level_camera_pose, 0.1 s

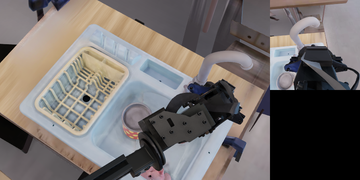R 147 535 234, 40 76 51, 78 1 -63, 29. Camera 738, 0 91 42, 100 0 0
R537634309540576551578501437029

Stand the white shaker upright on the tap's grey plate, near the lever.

R538638312539576551579501438000
